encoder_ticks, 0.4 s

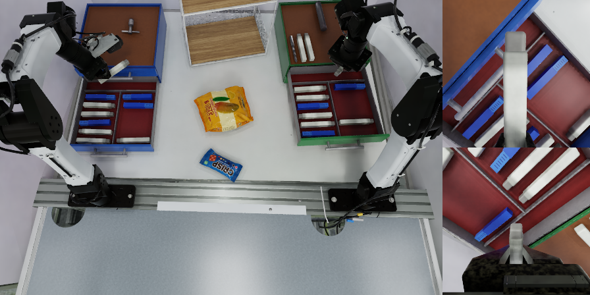R joints 14 109 99 -71 14 54, 393 -343 168, 20 -20 -96, 65 76 -2, 15. L joints 7 99 85 -67 16 52, 355 397 166, 18 -25 -95, -72 -69 4, 15. Camera -162 28 898, 35 1 -94, 1 -100 0
2208,3285,3177,1238,2210,2659,15,2130,3180,3019,1285,2232,2636,15

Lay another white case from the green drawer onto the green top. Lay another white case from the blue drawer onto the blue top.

2208,3372,3307,1259,2172,2458,0,2132,3272,3147,1317,2178,2450,0
